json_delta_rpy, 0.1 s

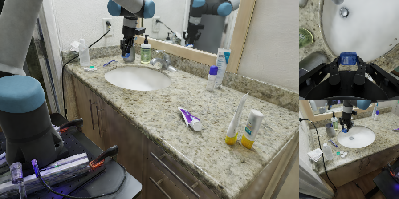R 634 311 102, -4 18 -98, -93 -37 -3, 47. Camera -93 -545 379, 66 59 -47, 68 -73 3

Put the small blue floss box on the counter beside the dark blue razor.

{"arm": {"position": {"x": -13.3, "y": 33.2, "z": -4.7}, "rotation": {"roll": 0.5, "pitch": 0.4, "yaw": -1.4}, "grip": 0.08}}
